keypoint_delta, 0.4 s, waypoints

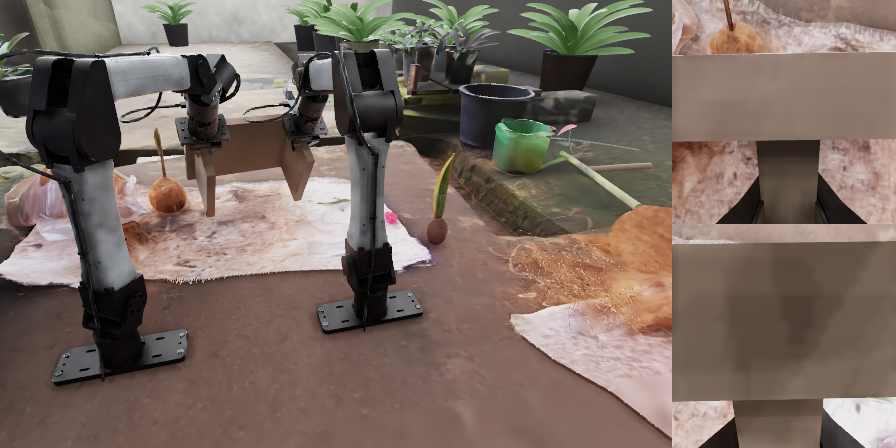R -99 333 987, -29 80 53, 89 3 45, 20. L -309 308 873, -31 78 55, 89 3 45, 20. Camera 529, 0 50 87, 100 0 0

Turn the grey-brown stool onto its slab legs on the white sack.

R501486509502464544467463526 L506495509468452532504456550
